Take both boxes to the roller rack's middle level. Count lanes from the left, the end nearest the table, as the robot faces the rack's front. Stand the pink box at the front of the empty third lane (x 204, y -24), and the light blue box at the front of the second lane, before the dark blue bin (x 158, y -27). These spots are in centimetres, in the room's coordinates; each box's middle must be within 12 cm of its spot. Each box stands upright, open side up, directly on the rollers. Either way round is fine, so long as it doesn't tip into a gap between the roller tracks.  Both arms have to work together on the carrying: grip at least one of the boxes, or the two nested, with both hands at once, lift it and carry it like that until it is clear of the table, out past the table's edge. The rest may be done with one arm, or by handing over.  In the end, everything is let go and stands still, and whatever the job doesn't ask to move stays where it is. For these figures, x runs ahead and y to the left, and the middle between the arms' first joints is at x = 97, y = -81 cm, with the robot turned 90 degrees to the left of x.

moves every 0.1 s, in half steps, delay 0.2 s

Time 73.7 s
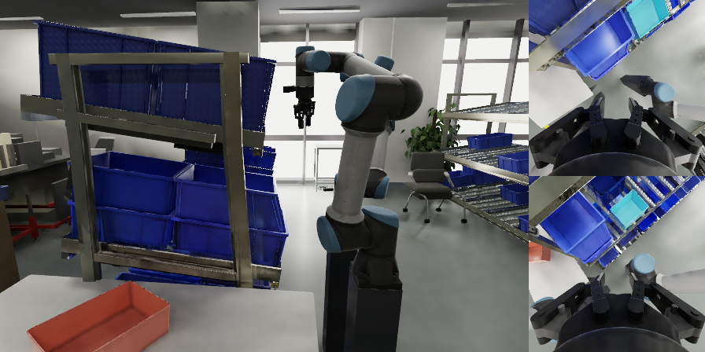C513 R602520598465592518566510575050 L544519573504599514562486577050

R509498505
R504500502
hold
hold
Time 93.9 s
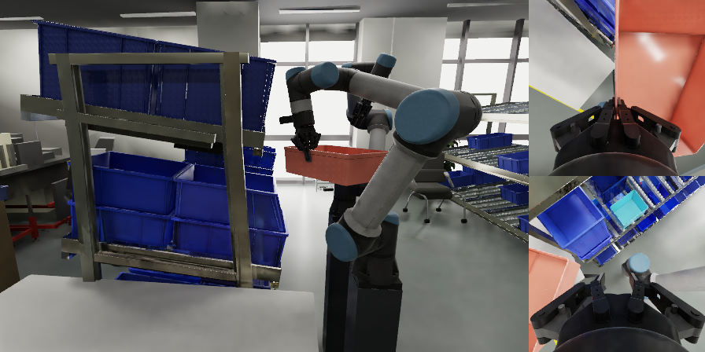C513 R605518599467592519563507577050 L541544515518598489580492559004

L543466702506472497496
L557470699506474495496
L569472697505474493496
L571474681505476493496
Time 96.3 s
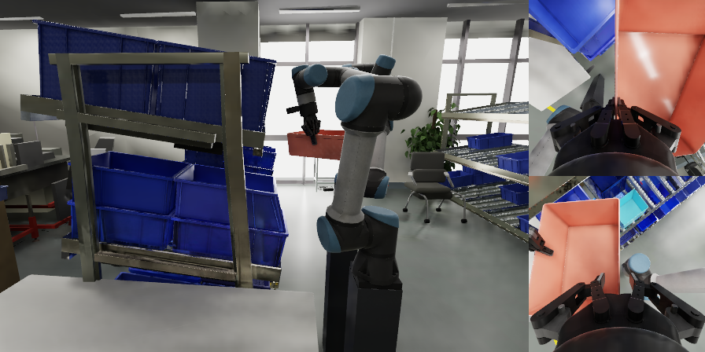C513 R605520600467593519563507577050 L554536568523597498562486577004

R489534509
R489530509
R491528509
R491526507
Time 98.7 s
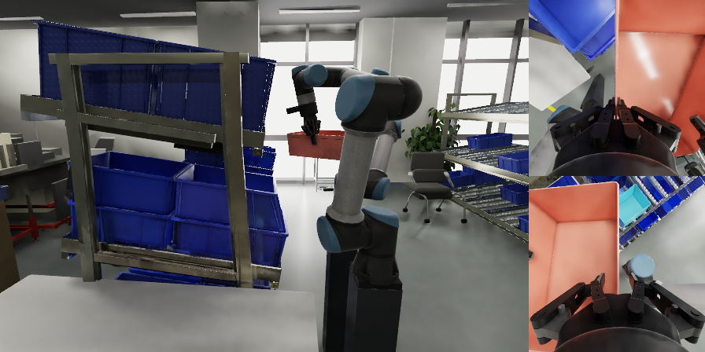C513 R601533603467593519563507577050 L554536568523597498562487577004

R498504502500500502460
R498504502500500502460
hold
R500502502500500500461
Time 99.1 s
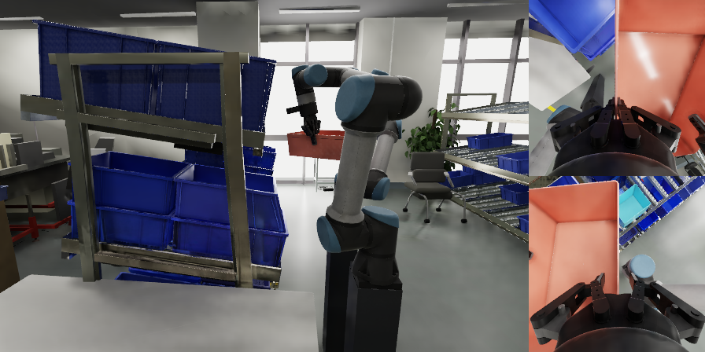C513 R601534603467592519563507577045 L554536568523597498562487577004

R500502500500500500476
R500500500500500500490
R500500500500500500490
hold
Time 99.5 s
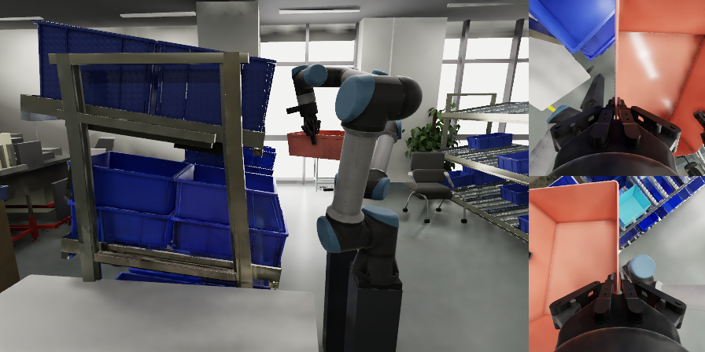C513 R600534604466592519563507577007 L554536567523597498562487577004

hold
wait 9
L500500500500500500540
L500500500500500500540
L500500500500500500540
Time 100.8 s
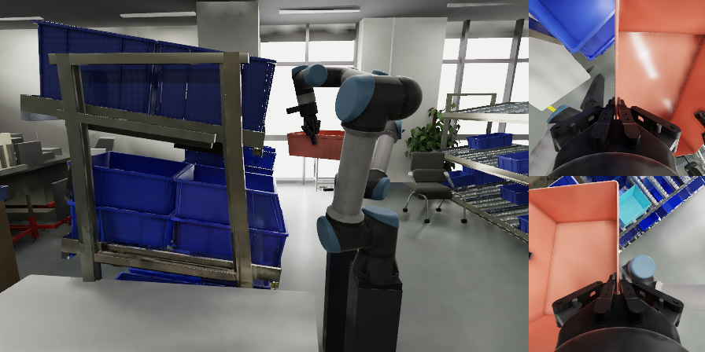C513 R600534604466592519563507577004 L554536567523597498562487577004

L500500500500500500540
L500500500500500500538
L500500500500500500523
L500500500500500500508
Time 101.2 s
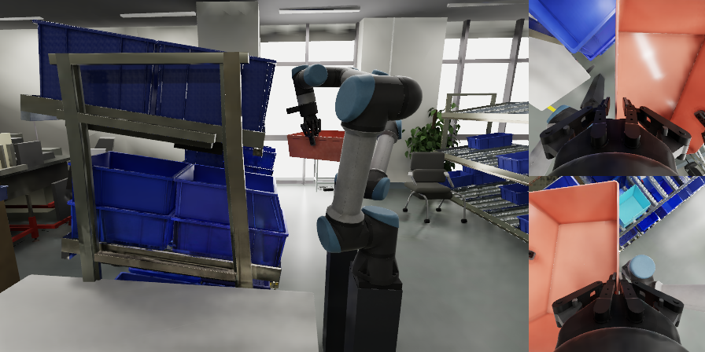C513 R601534604466592519563507578004 L554536567523597498562487577035

L500500500500500500506
hold
hold
hold
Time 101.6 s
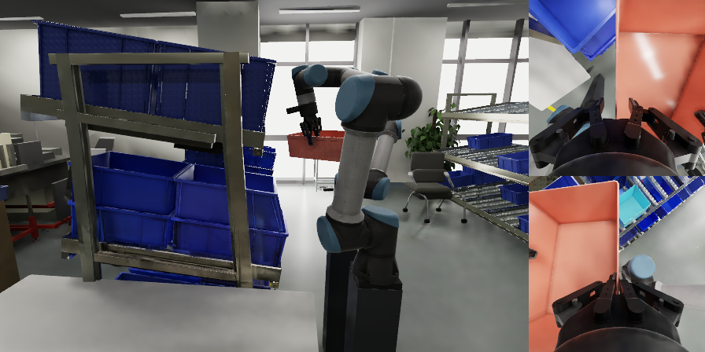C513 R601534604466592519563507578004 L554536567523597498562487577050

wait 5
L498488500
L494476501
L492466501
L490458501
L488456499
L490458499
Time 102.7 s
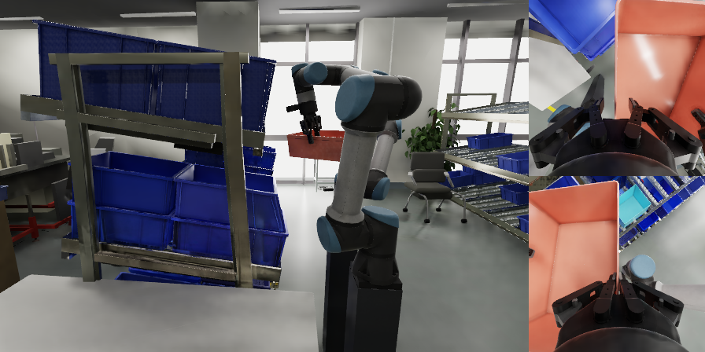C513 R600534603466592519563507578004 L554534568523597499562486577050

L488458499
L488458499
L488456501
L488454501
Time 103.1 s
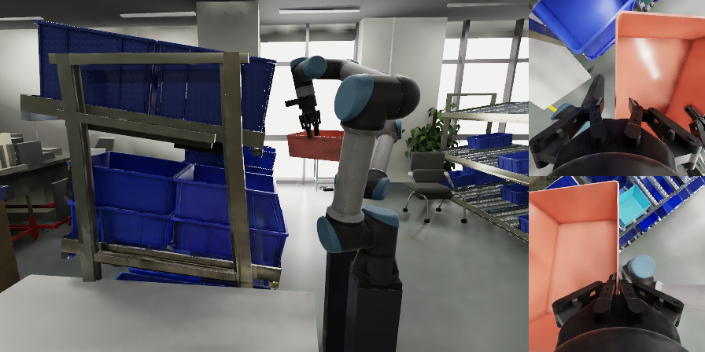C513 R600534603466592519563507578004 L553528568523597499562486577050

L488454501
L488458501
L490470499
L492482499
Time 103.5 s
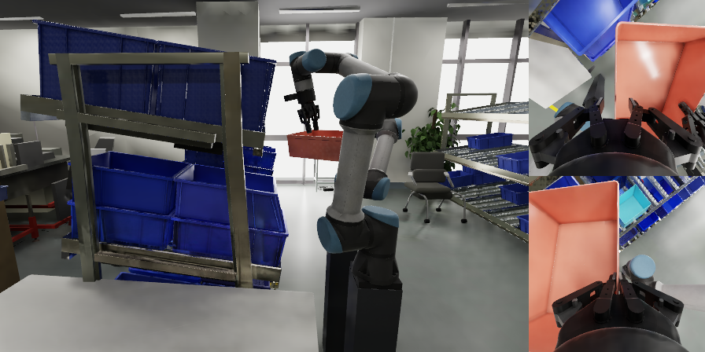C513 R600534603466592519563507578004 L552523568523597499562486577050

L496490498
L498496500
hold
hold
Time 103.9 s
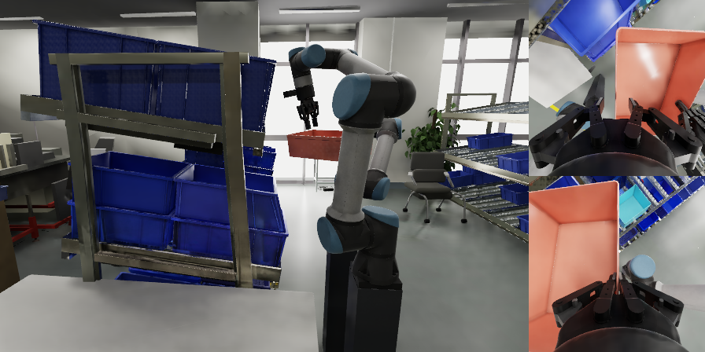C513 R600534603466592519563507577004 L551520568523597499562486577050

hold
hold
hold
hold
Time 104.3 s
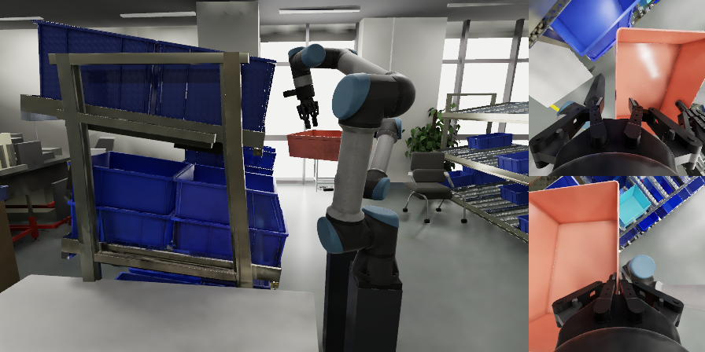C513 R600534604466592519563507577004 L551519568523597498562486577050

hold
R498500500
R494504501500506500496
R486508504500514500496
R477514507500522500496
R465520512502534502496
R456526519502544502496
R447532526504552504496
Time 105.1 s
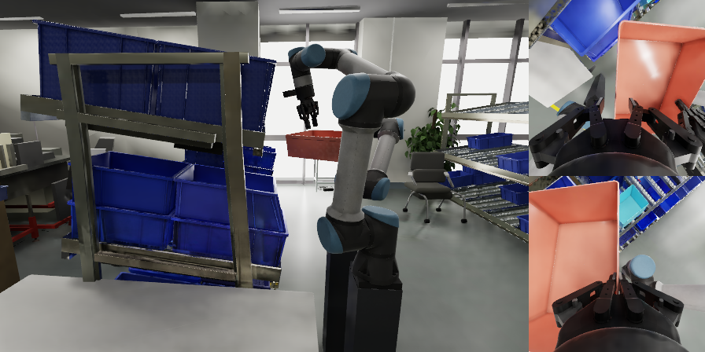C513 R599535604467592520566507574004 L551520568523597498562487577050

R440538535504562504496
R435544544506570503496
R434548554506576503496
R433552566506584503496
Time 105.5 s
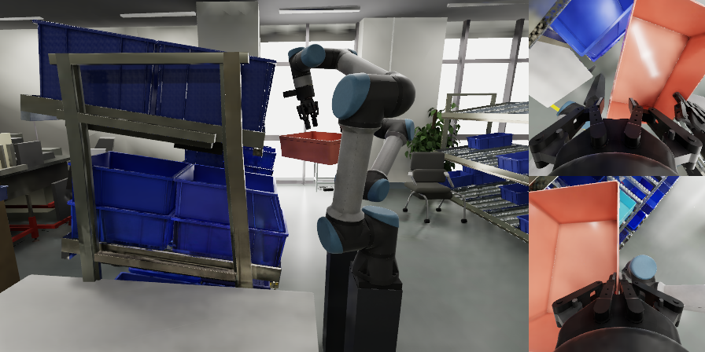C513 R593538606471592528580507559004 L551520568523597498562487577050

R436556576508588503496
R441558587508594501496
R450562594508596501496
R461564603508600501496
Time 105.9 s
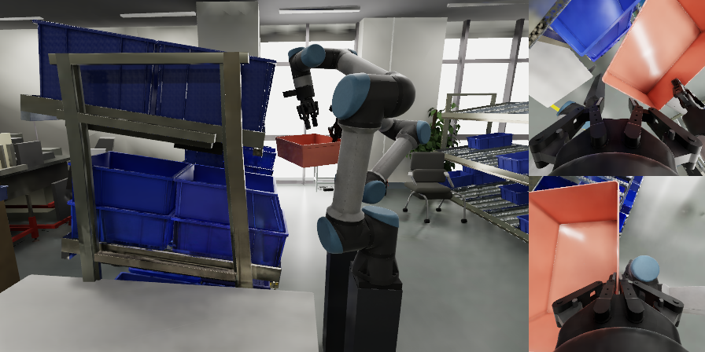C513 R585544614482591538595507530004 L551520568523597498562487577050

R472564608508602499496
R485566612510602499496
R499566613510604497496
R513566611510602497496
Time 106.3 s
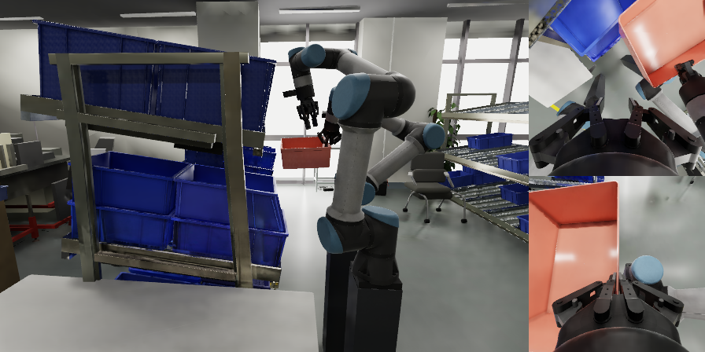C513 R579551625499589545599506489004 L551520568523597498562487577050

R524566608510600497496
R536564601508598497496
R545562594507596495496
R552560583507592495496
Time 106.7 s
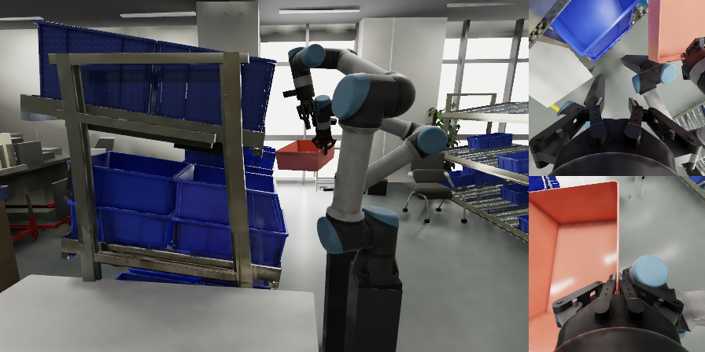C513 R580558639520587545586506449004 L551520568523597498562486577050

R557556574506586495496
R560552564506580495496
R558548554506574495496
R557544542504566496496
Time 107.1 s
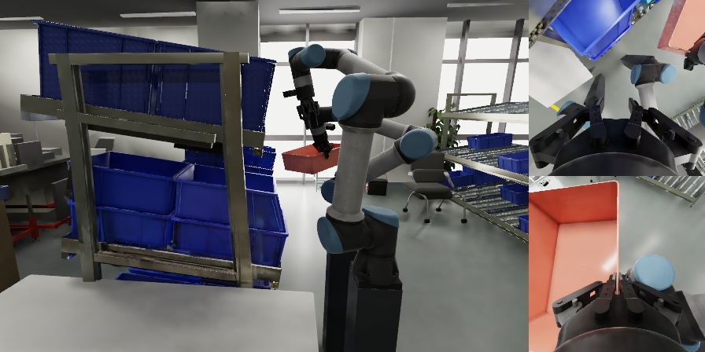C513 R585565649537586536561507421004 L551520568523597498562486577050

R552540534504558496496
R545534525504548496496
R536528518502538496496
R528520513502528496496
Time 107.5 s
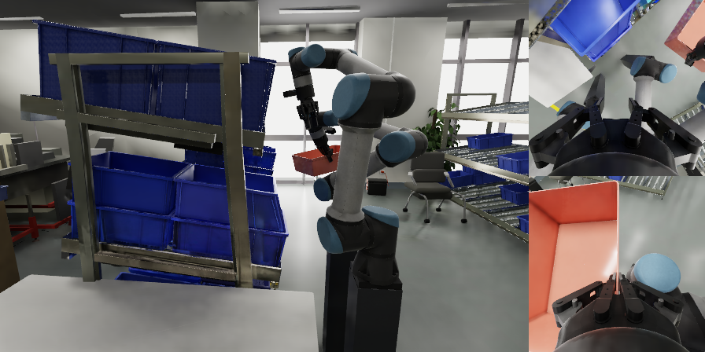C513 R592570655547584525536507407004 L551520568523597498562486577050

R519514508502518498496
R511510505500510498496
R506506503
R504506502
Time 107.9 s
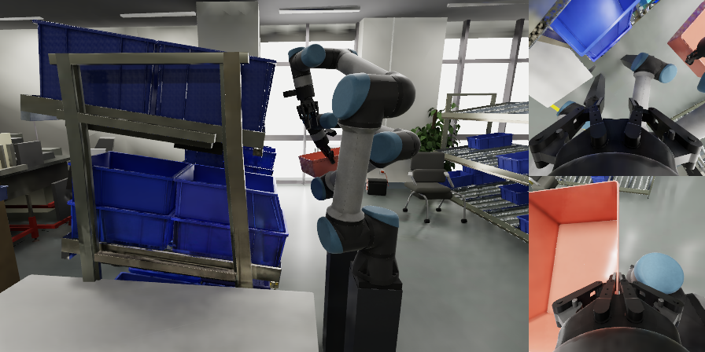C513 R595572656551584519524507403004 L551520568523597498562486577050

R502504500
R502504500
hold
hold
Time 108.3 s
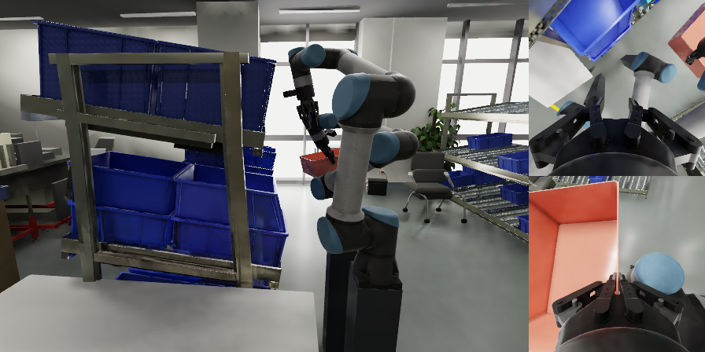C513 R596573657552584518522507403004 L551520568523597498562486577050

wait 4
R496496504
R488492515498496502496
R472484533496492504496
R452474558493488509496
R429466587489482511496
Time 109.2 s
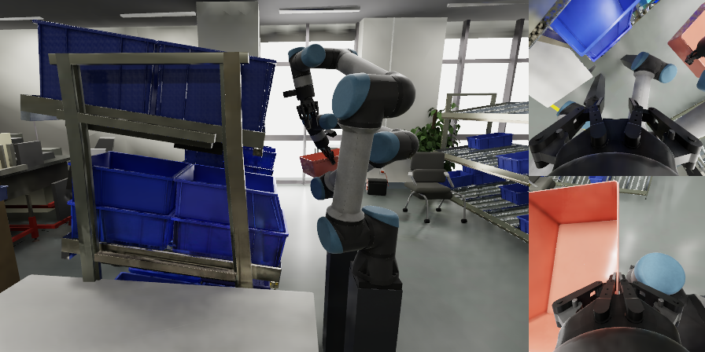C513 R596573657552584518522507403004 L551520568523597498562486577050

R409460617488476515496
R388458650486470518496
R370460682484464520496
R355466714484460522496
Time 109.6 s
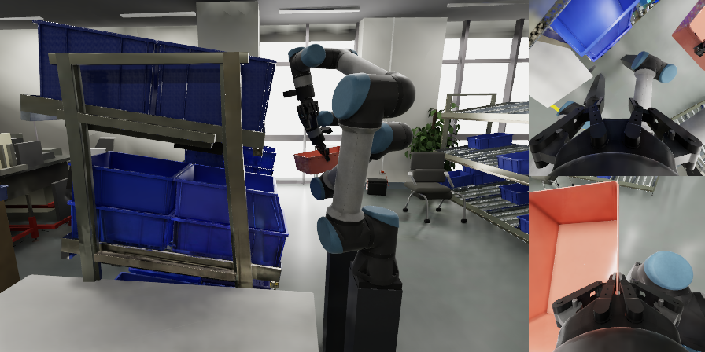C513 R589570666547586518529504404004 L551520568523597498562486577050

R385476674488468517496
R376488697488464519496
R367502725490458521496
R392506683492466517496
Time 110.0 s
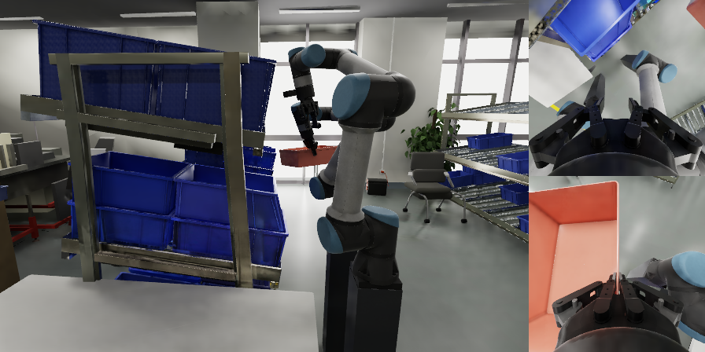C513 R573566688538591519543501410004 L551520568523597498562487577050

R376522719492460519496
R367542749494454521496
R393538705496462517496
R382560739498456518496
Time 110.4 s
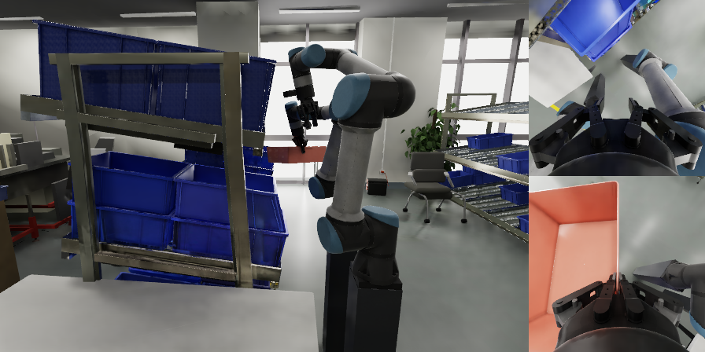C513 R559566712527594520556501417004 L551520568523597498562487577050

R413548677500466514496
R401574713502460516496
R393602746504452518496
R412588703504460514496
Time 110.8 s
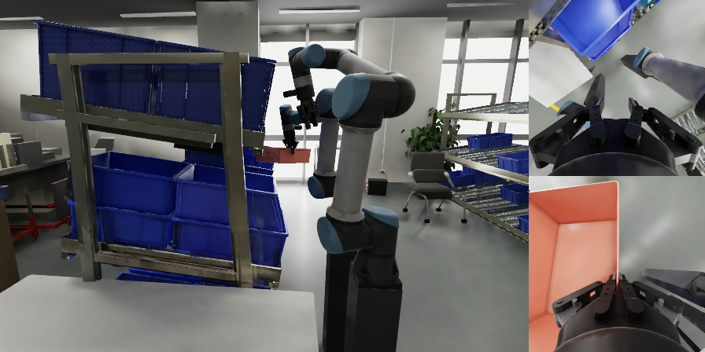C513 R546572737517596523569504428004 L551520568523597498562487577050

R407616730506454515496
R433590671505466511496
R428620695508458513496
R426648712512452513496
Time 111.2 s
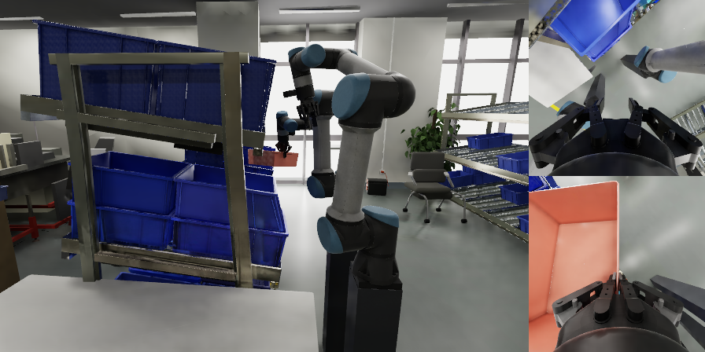C513 R535583763507596526581510442004 L551520568523597498562487577050

R441626674509462511496
R441652686513456511496
R447670685515454510496
R458638646511464509496
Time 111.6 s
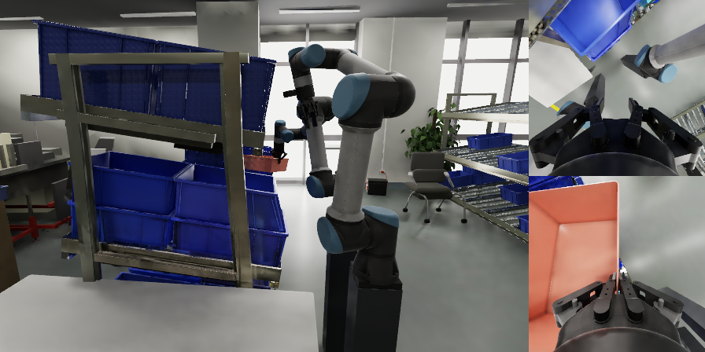C513 R526598786498595530589516457004 L551520568523597498562487577050

R462656647513460509496
R465664639515460508496
R469674634517460508496
R474674622519460506496
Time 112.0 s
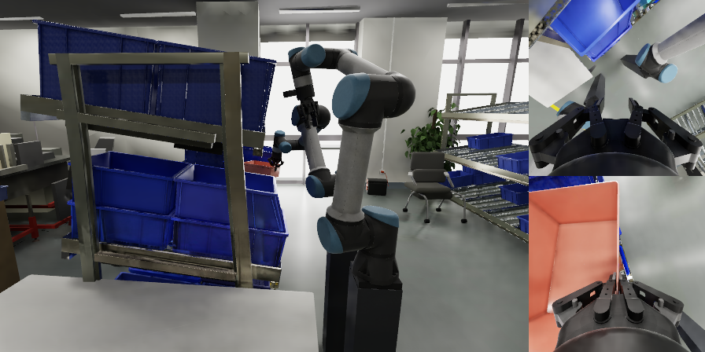C513 R521616805489594534594521473004 L551520568523597498562487577050

R480660603517466506496
R485634580515472504496
R490600557510478503496
R494566537506486501496
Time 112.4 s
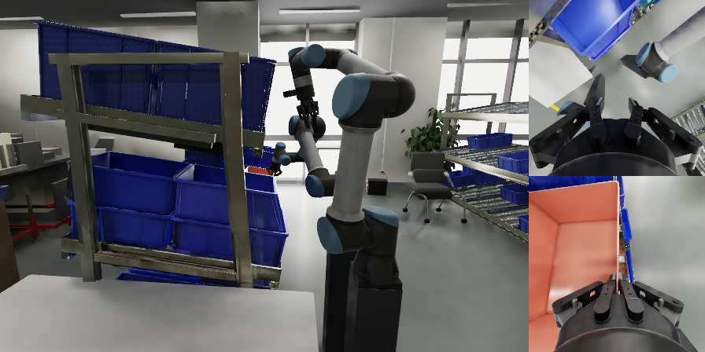C513 R518636819481591538596524490004 L551520568523597498562486577050

R497538523504492502496
R497520512
R499510508
R499506506
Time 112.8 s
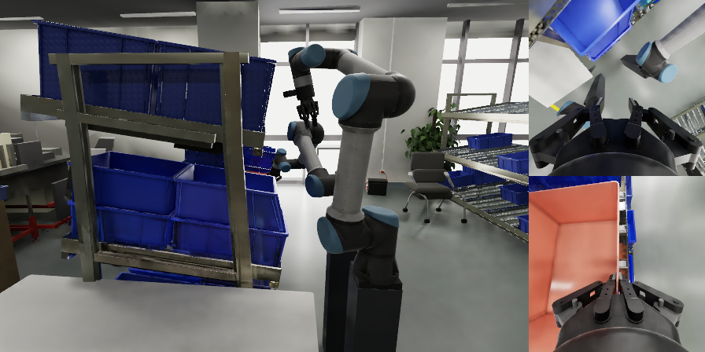C513 R517646824478589539597525498004 L551520568523597498562486577050

R498504504
R498504504
hold
hold
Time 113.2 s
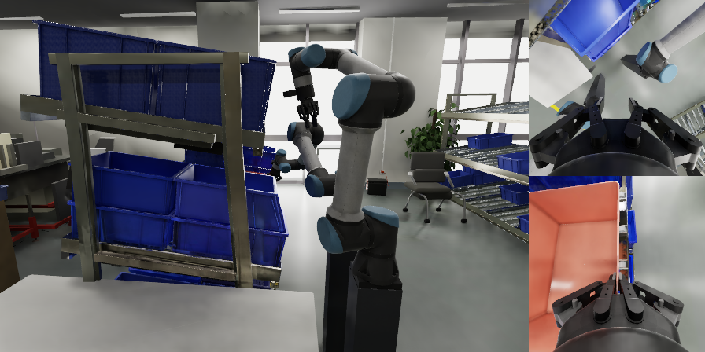C513 R517646825477589539597525499004 L551520568523597498562486577050

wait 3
R502506498
R502514498
R502522498
R502526498
R502528498
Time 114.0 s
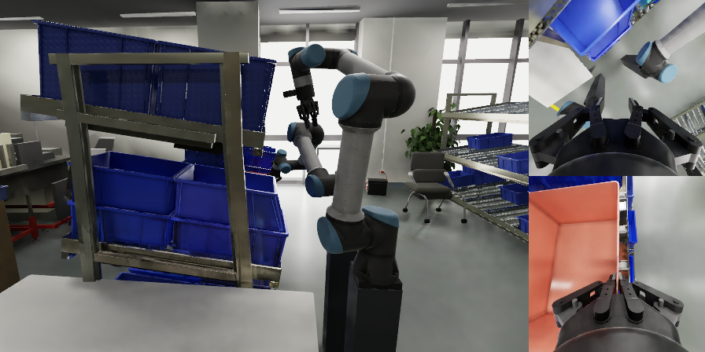C513 R517647826477589540597526499004 L551520568523597498562486577050

R500528498
R500526498
R500522498
R500520498
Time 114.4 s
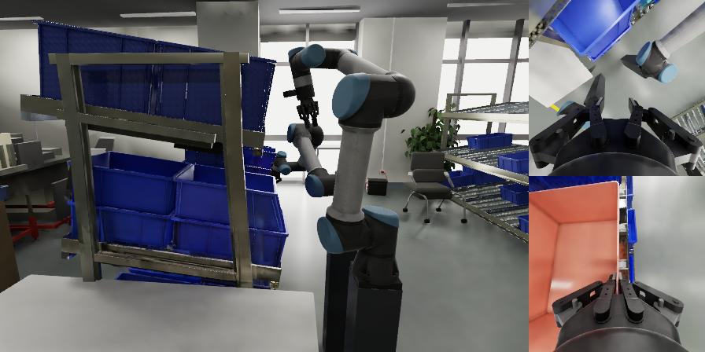C513 R517650825477589540597526499004 L551520568523597498562486577050

R500518498
R500516500
R500514500
R500512500
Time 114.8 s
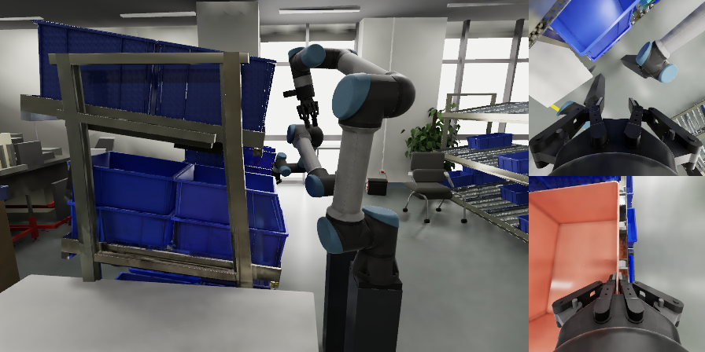C513 R517653825477589539597526499004 L551520568523597498562486577050

R500510500
R500510500
R500510500
R500510500
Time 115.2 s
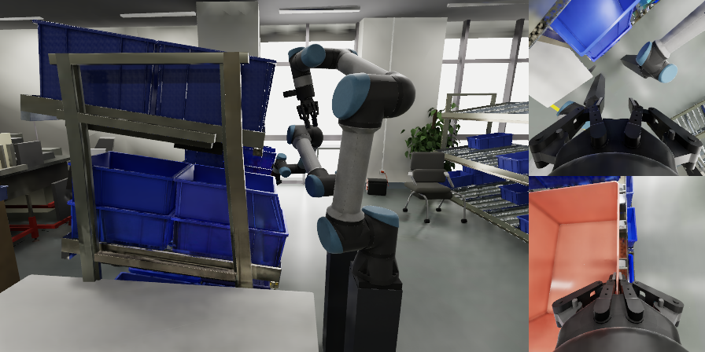C513 R517654825477589539597526499004 L551520568523597498562486577050

R500508500
R500508498
R500508498
R500508500
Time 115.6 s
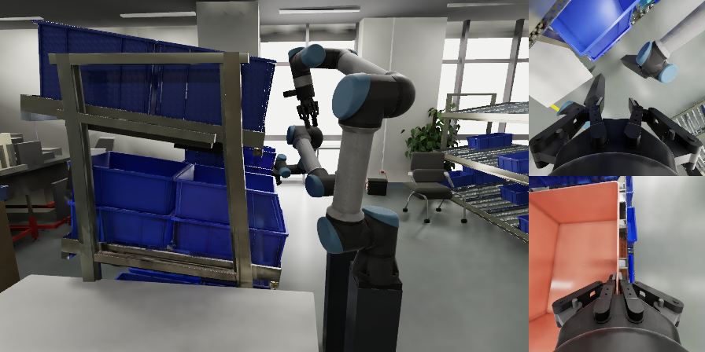C513 R517655825477589539597526499004 L551520568523597498562486577050

R500510498
R500510498
R500508498
R500506500
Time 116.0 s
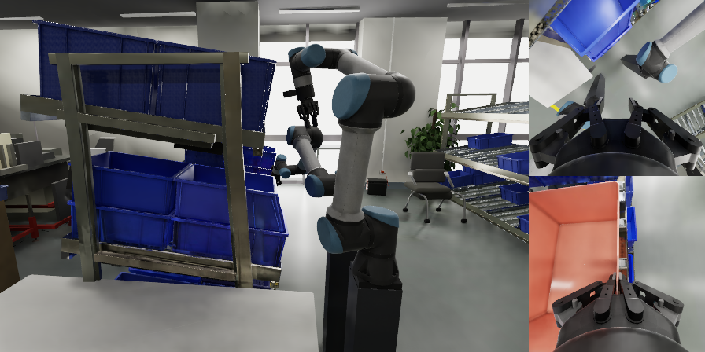C513 R517656825477589539597526499004 L551520568523597498562486577050

R500504500
hold
hold
hold
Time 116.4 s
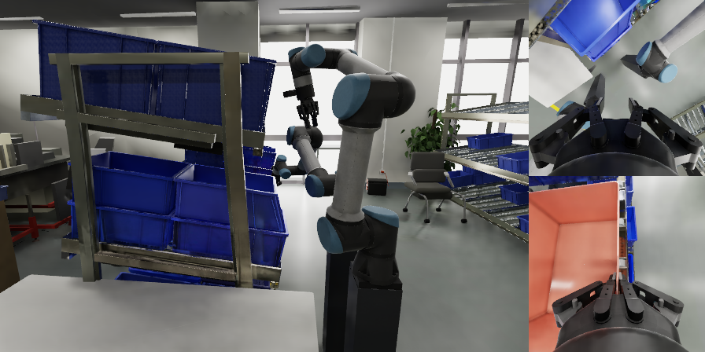C513 R517657825477589539597526499004 L551520568523597498562486577050

hold
R500500500500500500540
R500500500500500500540
R500500500500500500540
R500500500500500500540
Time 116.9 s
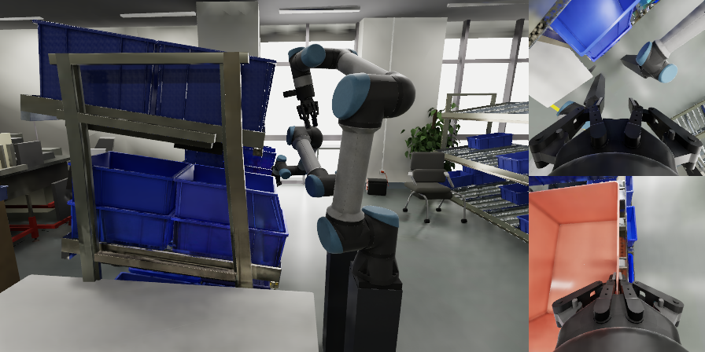C513 R517657825477589539597526499004 L551520568523597498562486577050

R500500500500500500536
R500500498500500500522
R500500498500500500507
R500502498500500500506
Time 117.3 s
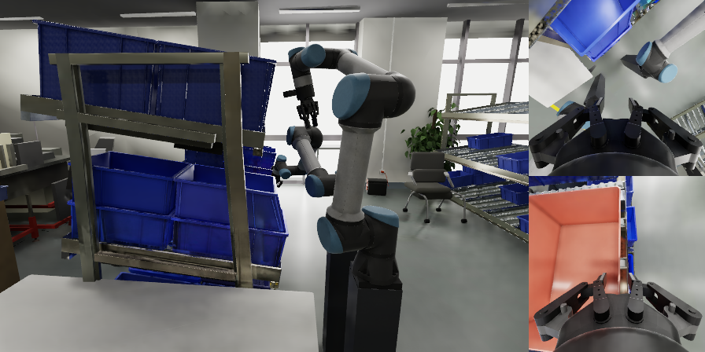C513 R517657825477589540597526499043 L551520568523597498562486577050

hold
hold
hold
hold
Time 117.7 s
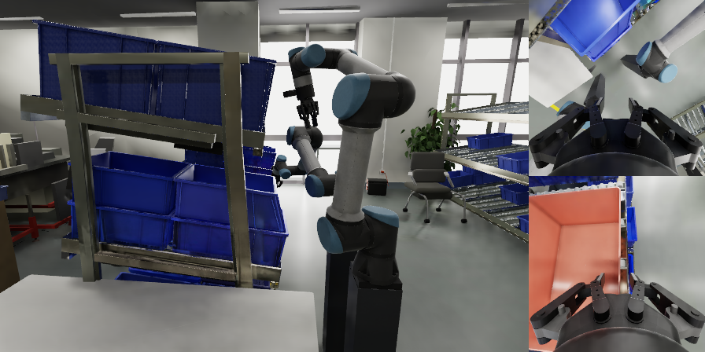C513 R517657825477589540597526499050 L551520568523597498562486577050

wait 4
R504488496
R505478491
R509466487
R510456485
R512450485
R512448485
R511456487
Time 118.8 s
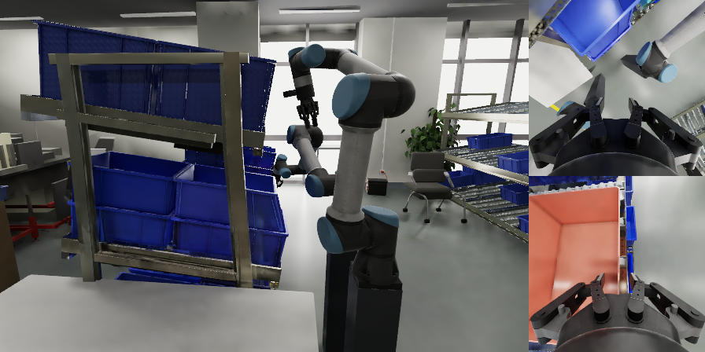C513 R517655823477589539597526499050 L551520568523597498562486577050

R511456487
R511454487
R513450486
R512448485
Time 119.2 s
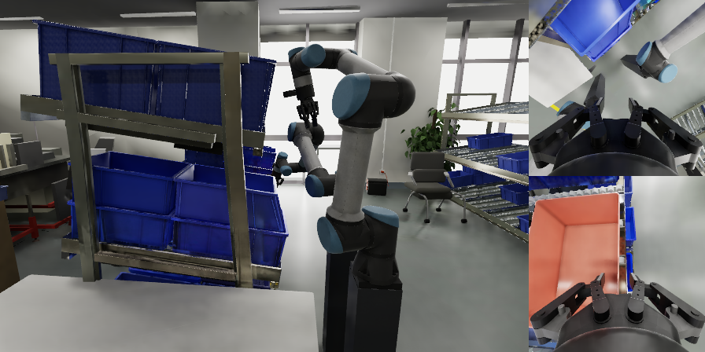C513 R519651821477589539597526499050 L551520568523597498562486577050

R514446484
R514446484
R511454489
R511454487
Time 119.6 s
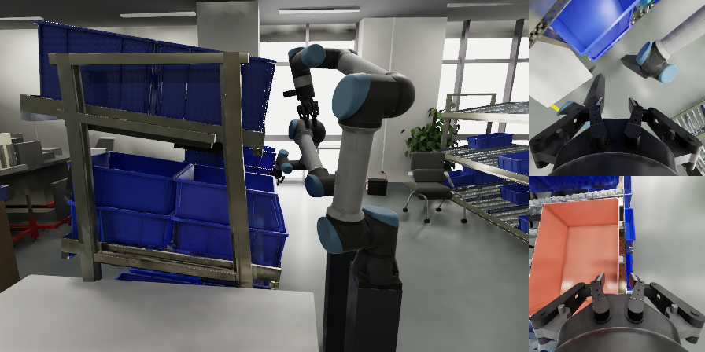C513 R520646819477589539597526499050 L551520568523597498562486577050

R511454487
R512452485
R512448485
R514448484
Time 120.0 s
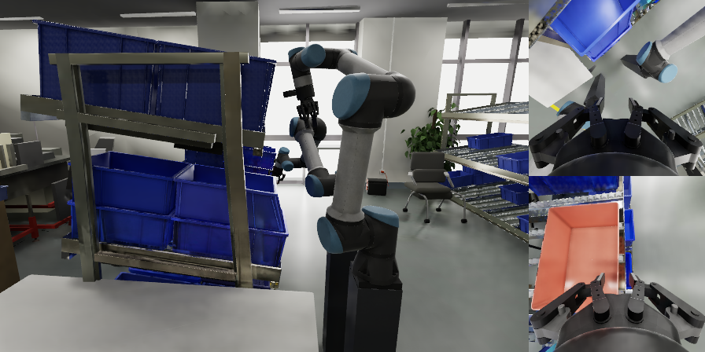C513 R521641817477589539597526499050 L551520568523597498562486577050

R514446484
R511456487
R509466491
R506476495
